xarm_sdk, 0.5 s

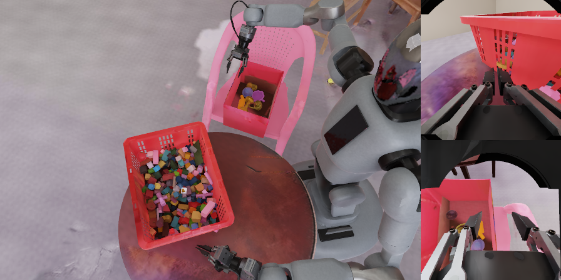R 302 -611 120, 37 47 -80, 83 -55 5, 61. L 589 206 88, 78 -54 -30, -57 -82 -1, 9. Camera 580 425 1229, -8 -51 -86, -99 15 0
right.set_servo_cartesian([301.7, -610.8, 120.3, 176.1, -36.7, 58.6])
right.set_gripper_position(528)
left.set_servo_cartesian([588.8, 205.9, 88.2, -178.6, -72.8, -36.3])
left.set_gripper_position(78)

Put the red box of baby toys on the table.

right.set_servo_cartesian([275.8, -659.6, 83.6, 180.2, -30.0, 61.2])
right.set_gripper_position(471)
left.set_servo_cartesian([656.5, 209.0, 72.6, -179.0, -71.5, -42.0])
left.set_gripper_position(0)
